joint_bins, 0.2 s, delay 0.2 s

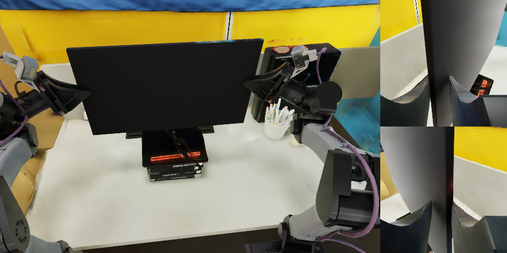R joints -15 76 50 65 -64 41, 347 -233 394, 55 78 28, 82 -56 -5, 24. L joints 15 77 57 54 71 -33, 354 232 393, 51 -84 18, -86 -51 0, 23. Camera -222 6 772, 72 -8 -69, -12 -99 0

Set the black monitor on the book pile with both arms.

128 128 127 130 128 128 0 128 128 127 133 129 124 0
